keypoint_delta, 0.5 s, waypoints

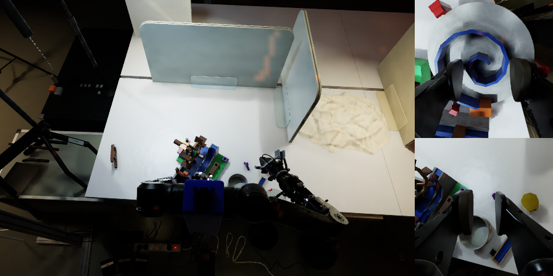R 269 1036 456, -26 58 77, 94 33 7, 24. L 19 1237 349, 23 97 -7, -39 2 -92, 53. Camera 1278, 1 88 48, 100 -1 0

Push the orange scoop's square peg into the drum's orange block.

R500500500504502500496499500 L492469502502499504499499496
